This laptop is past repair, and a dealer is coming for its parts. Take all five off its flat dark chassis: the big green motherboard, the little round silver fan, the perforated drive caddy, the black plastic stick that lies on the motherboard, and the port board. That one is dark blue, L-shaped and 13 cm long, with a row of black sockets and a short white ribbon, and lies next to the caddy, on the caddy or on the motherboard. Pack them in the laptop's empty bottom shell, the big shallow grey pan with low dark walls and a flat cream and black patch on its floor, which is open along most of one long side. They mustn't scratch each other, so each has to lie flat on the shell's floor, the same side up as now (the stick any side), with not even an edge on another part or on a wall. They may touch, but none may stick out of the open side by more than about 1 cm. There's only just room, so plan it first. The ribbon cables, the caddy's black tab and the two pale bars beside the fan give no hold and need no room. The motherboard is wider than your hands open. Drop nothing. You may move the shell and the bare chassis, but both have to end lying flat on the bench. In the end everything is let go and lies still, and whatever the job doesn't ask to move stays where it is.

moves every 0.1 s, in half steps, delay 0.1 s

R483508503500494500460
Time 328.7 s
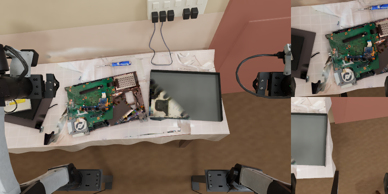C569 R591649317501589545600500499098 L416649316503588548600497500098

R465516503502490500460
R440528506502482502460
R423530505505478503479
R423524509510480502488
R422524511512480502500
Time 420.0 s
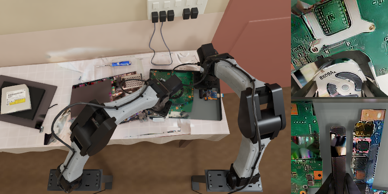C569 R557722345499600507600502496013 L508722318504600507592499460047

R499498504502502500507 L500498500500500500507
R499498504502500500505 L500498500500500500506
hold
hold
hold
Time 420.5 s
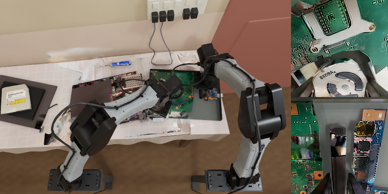C569 R556722345499600507600502496020 L508722318504600507592499460054

R499480506506502501500 L504478503503500496500
R498462508512502502500 L507460506506500491500
R501420513522500504500 L505426515514506482500
R503380515531500506500 L503394527519512475500
R516366499532500504500 L492396539522520474500
R528378481526500501500 L484416548519526475500
R542404464516500499500 L472452545514532480500
R536446465507500497500 L482476529509526487500
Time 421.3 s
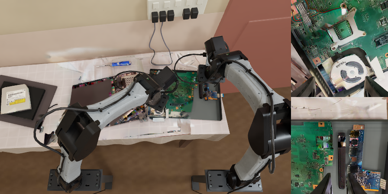C569 R557704347495597524600506497020 L506710322513598515589496454054

R536448463505498495500 L487478526509530486500
R539440459505496495500 L492466531512534482500
R547426450507496495500 L486460538512538480500
R539436461509498496500 L489458534512528482500
R537436459509498496500 L491458533514530482500
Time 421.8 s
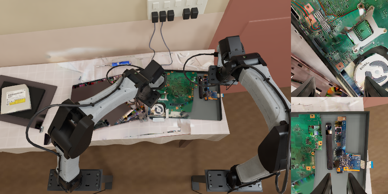C569 R565692341496596528600506496020 L498711329518597514579494439054

R538440455505496495500 L490460529514534480500
R545432450505496495500 L485460534514538480500
R537444459507498495500 L490460531512528482500
R535436460509496496500 L491458533514530480500
R537430461509496494500 L494458531514534480500
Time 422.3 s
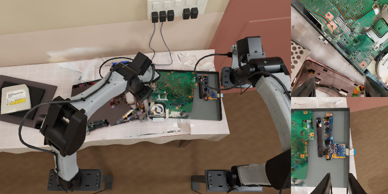C569 R572682335497595532600504496020 L492711335524596514568493427054

R544420456511496494500 L488458536515538479500
R534430466511496496500 L490458531514528482500
R532428464511496496500 L491458533514530480500
R533428460511494496500 L495458534514534480500
R540418455511496496500 L492456539517540479500
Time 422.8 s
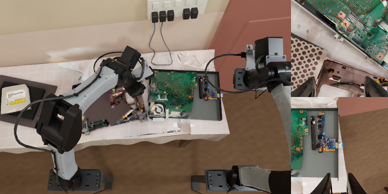C569 R579672329499594535600502497020 L487710339531594512555493417054

R530430463511496498500 L494458538514530480500
R527430461511494498500 L493466533512532482500
R527434457509494498500 L492474529510536484500
R532430455511494498500 L488478530508538483500
R522438462511494498500 L491482525507530485500
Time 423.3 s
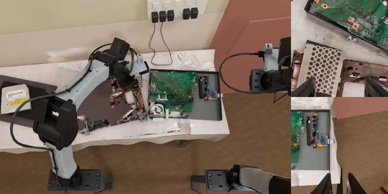C569 R587660323501592539600501496020 L483706346539591513539496408054

R513446466511492498500 L492496519505528485500
R508458469507492497500 L497506516505528487500
R510460473507494497500 L498512518505526487500
R511460476509496498500 L496510522505522487500
R504468480508496500500 L503496515505516487500
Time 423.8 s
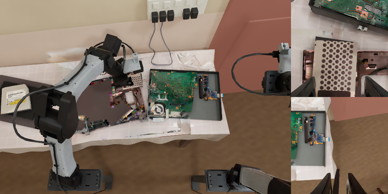C569 R591653319501591542600500497020 L478709350543590509525497403054

R499476484506496499500 L510492512505512487500
R494480489506496499500 L514492509505508487500
R496480491506496499500 L515498507503506486500
R495480493508496500500 L514504509502504488500
R495480493508496500500 L511510506502502490500
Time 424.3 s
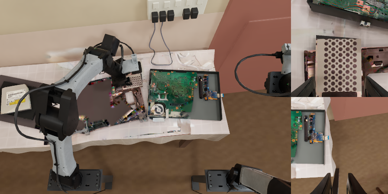C569 R592652318501591542600500498020 L478711351545589508520499402054

R497482493508498500500 L509512504500502490500
R497482493508498500500 L510508500500502490500
R497482493507498497500 L510504502500502490500
R497482493507498497500 L510500502500502490500
R497482493507498497500 L510496502500502490500
